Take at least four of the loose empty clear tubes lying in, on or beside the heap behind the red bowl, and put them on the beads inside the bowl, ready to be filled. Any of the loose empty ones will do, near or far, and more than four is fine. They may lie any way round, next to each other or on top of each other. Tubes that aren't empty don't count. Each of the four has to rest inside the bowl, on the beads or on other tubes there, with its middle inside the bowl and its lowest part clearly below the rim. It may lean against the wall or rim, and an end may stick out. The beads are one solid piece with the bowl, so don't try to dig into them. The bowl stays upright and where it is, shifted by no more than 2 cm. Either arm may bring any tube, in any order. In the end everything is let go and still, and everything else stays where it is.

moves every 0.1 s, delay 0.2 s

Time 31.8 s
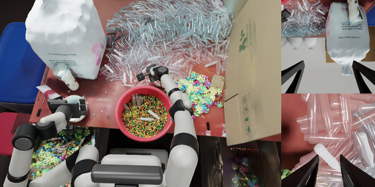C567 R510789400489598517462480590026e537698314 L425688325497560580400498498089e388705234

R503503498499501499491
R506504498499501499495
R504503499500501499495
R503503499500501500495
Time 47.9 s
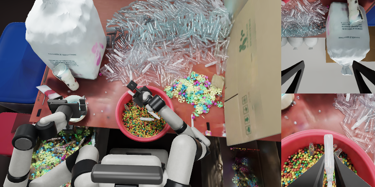C567 R486759353451580534554497584017e564729281 L425688325497560580400498498089e388705234

R515510476494490496490
R515512478494491497490
R512515470492489498490
R514517471491490497490
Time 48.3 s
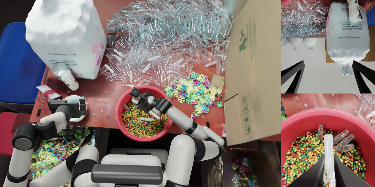C567 R490763343449584519541504591017e575719280 L425688325497560580400498498089e388705234

R513518475493492498490e516474498
R513521476494493499490e514476497
R516524476494495498490
R512517485496497498490
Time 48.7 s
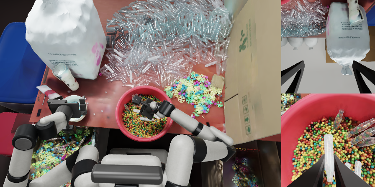C567 R494770331449586503528514595017e581711278 L425688325497560580400498498089e388705234

R507516490
R504518492e502495499
R505520490e501495500
R505514494
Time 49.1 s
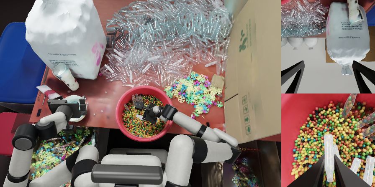C567 R497777326450586498525517595017e583708276 L425688325497560580400498498089e388705234

R503508500
R502508498499501499490
R502509496
R501508496
